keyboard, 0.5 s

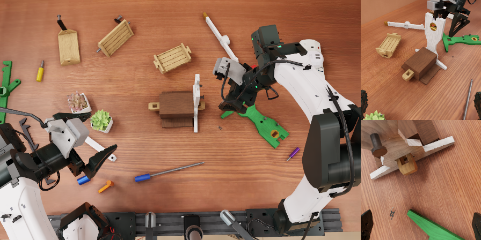R 125 791 320, -50 87 0, 34 20 92, 86. L -187 644 171, 70 41 58, 64 1 -77, 91. Camera 880, -1 95 30, 100 1 0

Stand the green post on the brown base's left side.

R> d18 f3 w3 k7 e8 l16 x1
